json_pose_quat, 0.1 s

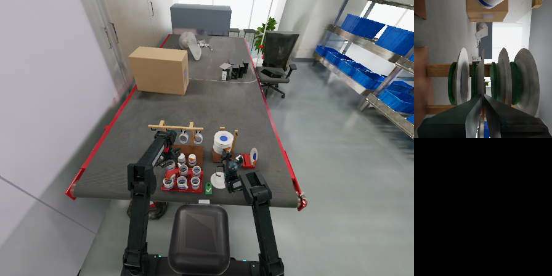R 585 -86 139, 99 15 0, 0 -1 100, 4. L 482 234 117, 9 6 -99, -76 65 -3, 56. Camera -72 11 930, 69 1 -72, 6 -100 3
{"right": {"position": [0.585, -0.086, 0.139], "rotation": [0.459, 0.463, 0.535, 0.537], "gripper": 0.004}, "left": {"position": [0.482, 0.234, 0.117], "rotation": [0.054, -0.421, 0.905, 0.009], "gripper": 0.056}}

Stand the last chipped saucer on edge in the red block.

{"right": {"rotation": [0.459, 0.463, 0.536, 0.536], "gripper": 0.000}, "left": {"position": [0.482, 0.233, 0.123], "rotation": [0.059, -0.421, 0.905, 0.007], "gripper": 0.040}}
